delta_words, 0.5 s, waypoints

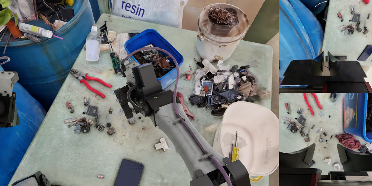R -7 690 348, -33 77 54, 86 0 52, 83. L -389 634 259, 5 91 41, 99 0 -11, 13. Camera 815, 0 87 49, 100 0 0

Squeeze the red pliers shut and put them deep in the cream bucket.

R left 65 up 3 away 51 tipaway 6 ccw 10 tipleft 4 open 1 L right 0 close 1
